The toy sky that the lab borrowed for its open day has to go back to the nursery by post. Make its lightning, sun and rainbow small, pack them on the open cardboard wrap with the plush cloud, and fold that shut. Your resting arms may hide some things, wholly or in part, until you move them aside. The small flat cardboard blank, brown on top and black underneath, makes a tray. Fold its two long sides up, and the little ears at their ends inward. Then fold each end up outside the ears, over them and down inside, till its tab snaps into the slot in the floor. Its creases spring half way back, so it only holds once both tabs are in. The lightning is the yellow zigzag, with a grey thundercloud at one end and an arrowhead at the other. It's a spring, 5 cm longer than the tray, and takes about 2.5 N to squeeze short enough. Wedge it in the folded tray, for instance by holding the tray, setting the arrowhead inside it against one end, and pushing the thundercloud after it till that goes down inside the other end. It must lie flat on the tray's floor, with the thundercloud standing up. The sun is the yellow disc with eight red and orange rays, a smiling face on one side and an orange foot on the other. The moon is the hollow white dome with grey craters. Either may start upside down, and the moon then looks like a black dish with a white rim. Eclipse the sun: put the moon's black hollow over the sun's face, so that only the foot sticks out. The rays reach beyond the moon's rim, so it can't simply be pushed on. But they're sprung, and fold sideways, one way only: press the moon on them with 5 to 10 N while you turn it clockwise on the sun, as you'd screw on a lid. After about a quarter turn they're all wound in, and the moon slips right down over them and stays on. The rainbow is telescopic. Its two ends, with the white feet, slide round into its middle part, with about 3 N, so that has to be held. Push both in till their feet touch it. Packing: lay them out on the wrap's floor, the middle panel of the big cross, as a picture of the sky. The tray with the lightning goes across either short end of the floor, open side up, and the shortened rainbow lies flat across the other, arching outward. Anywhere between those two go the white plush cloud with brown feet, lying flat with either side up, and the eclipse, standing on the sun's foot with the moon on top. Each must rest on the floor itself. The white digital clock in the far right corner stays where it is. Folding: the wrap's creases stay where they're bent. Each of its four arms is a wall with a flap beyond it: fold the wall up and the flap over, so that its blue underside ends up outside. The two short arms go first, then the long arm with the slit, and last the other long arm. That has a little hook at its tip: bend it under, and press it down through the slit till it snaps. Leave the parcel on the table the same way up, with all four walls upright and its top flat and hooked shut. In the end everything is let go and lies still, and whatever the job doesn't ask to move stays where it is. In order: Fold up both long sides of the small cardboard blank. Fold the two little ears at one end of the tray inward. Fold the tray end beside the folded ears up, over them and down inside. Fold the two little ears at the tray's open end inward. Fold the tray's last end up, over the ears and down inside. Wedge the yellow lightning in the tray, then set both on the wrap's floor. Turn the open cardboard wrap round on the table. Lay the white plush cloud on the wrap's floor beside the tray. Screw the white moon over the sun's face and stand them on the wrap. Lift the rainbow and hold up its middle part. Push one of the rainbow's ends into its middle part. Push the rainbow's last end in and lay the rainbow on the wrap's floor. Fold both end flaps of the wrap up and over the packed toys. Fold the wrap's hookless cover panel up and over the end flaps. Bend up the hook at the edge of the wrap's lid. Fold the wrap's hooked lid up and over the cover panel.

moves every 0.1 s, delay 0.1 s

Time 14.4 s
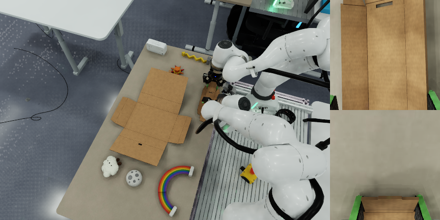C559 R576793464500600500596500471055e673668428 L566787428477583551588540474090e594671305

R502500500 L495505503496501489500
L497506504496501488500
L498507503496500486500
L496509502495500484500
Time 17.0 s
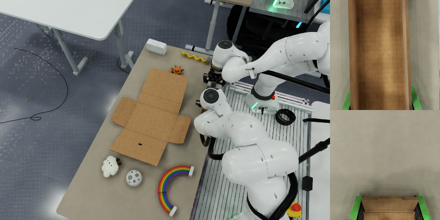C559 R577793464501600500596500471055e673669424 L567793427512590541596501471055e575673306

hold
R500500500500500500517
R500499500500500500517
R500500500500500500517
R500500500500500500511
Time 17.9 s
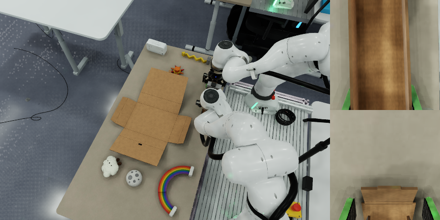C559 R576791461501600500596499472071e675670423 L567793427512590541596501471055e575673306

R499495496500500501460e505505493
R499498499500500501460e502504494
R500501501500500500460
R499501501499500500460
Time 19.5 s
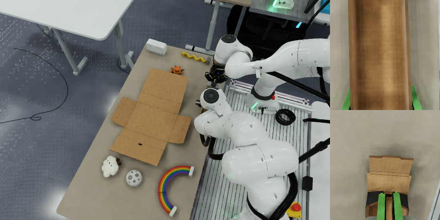C559 R576781461496600497599503483009e683676419 L567793427512590541596501471055e575673306

R502499508496483508500 L499501500500500500514
R502500508496483507500
R501500509496483507500
R501500508496483507500 L500500501500500500493
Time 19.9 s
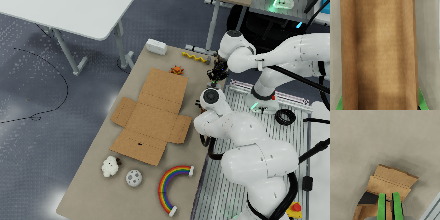C559 R577781464487599490599513509009e686674423 L567793427512590541596501471069e575673306

R501501508495483507500 L500499500500500500481
R501501508496483507500 L500499500500500500484
R501501509496483507500e495493511 L500499499499500500494
R501500509496483507500e494493510 L500500499499500500495
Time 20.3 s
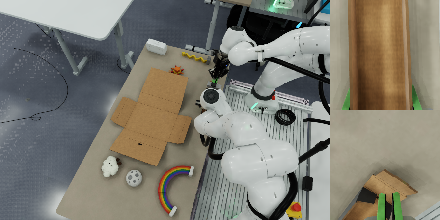C559 R577781467481596480591524533009e686672428 L567793427512590541596501471055e575673306

R502500509496483507500 L500500499499500500495
R502500509495483507500 L500500499500500500495
R502500509496483507500
R501500510496483507500
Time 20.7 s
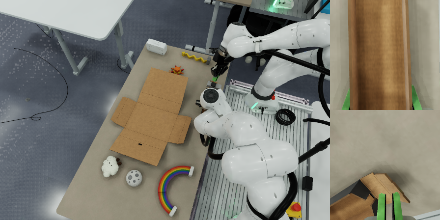C559 R578781470478592469576536553009e683669434 L567793427512590541596501471055e575673306

R501500509496483507500
R502501509496483506500
R502500510496483506500
R502500510496483506500
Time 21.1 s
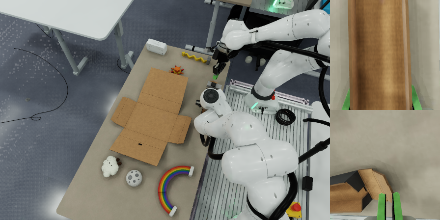C559 R579781472478588458556546569009e678665441 L567793427512590541596501471055e575673306

R502500510496483507500
R503501510497483506500
R503500510496483506500
R503500510496483506500
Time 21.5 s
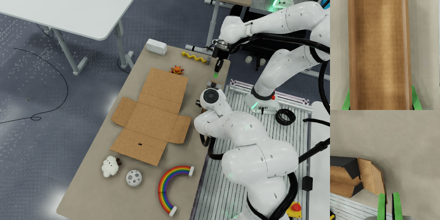C559 R580780475481584448531555577009e672662448 L567793427512591541596501471055e575673306

R500511505498490504500
R499521498
R498526493
R498525495
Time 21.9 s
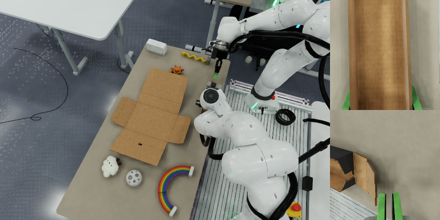C559 R580786475483582445522557579009e666660454 L567793427512591541596501471055e575673306

R498514500
R499506502
R497499496
R496499489
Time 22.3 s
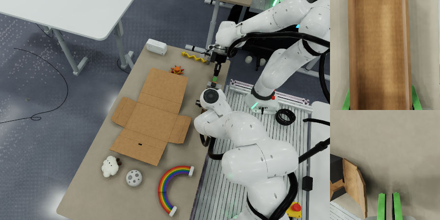C559 R579789474483582445522558579009e664660455 L567793427512591541596500471055e575673306

R496497485
R496495488
R497493488500501500507
R497493487500501499507
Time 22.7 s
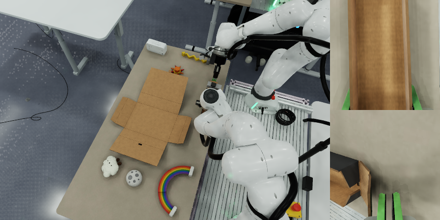C559 R578787467483582445522558579011e667661453 L567793427512591541596500471055e575673306

R496495487500501499509
R495496487
R496499486
R496500486
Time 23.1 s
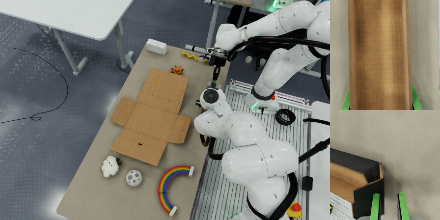C559 R576785461483581444523558578020e669661451 L567793427512591541596500471055e575673306

R496502486
R495504486
R495504487
R496505485 L502500502
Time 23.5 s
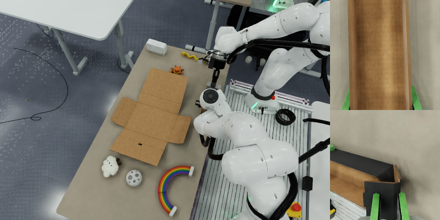C559 R574784457483582445523558578020e671661450 L566793426512591540596501471055e575673306

R498506485 L504500504
R499509489507500497500 L504500505
R502512495515500495500 L504500504
R500504500517500495500 L501500503
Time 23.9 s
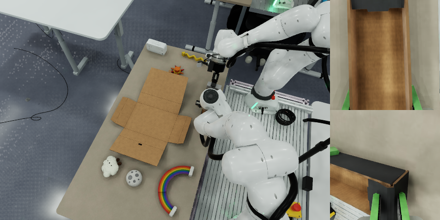C559 R573786453486587453524549584020e672662448 L566793426512591540596500471055e575673306

R501502500516500495500 L501500503
R501503501516500495500e504504482 L500500503
R500503501517501495500e503505481 L500500503
R500504501516501495500 L500500503
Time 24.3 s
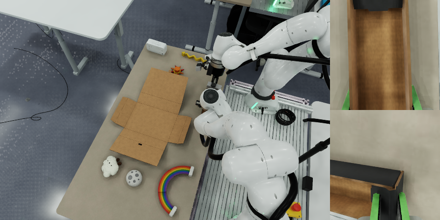C559 R573787453492596475527526593020e676664442 L567793427512591540596500471055e575673306

R500504502516500495500 L500500502
R500505502516500495500 L500500502
R500505502516501495500
R500503504509501497479
